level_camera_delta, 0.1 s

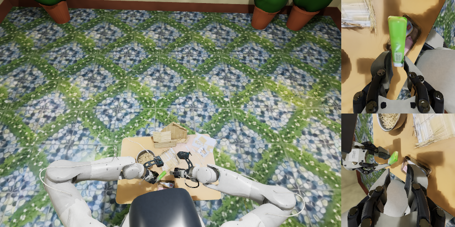R 32 1130 237, -70 68 20, 71 68 17, 26. L -59 1185 209, 56 83 -9, 48 -41 -78, 20. Camera 1275, 2 87 49, 100 -2 0

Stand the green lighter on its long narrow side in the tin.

R497502501500500500499 L511496497494482494494
